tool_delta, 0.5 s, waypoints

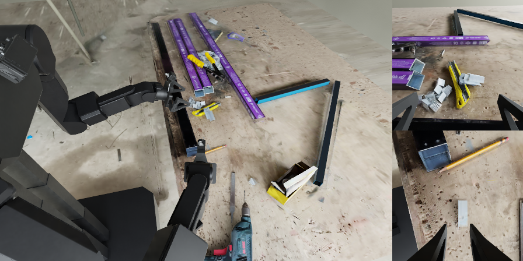R 15 698 396, 4 86 50, 100 -1 -6, 29. L -50 641 739, 90 37 23, 25 1 -97, 99. Camera 757, 0 76 65, 100 0 0

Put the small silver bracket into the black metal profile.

R481499536500499500501 L500500500500500500500
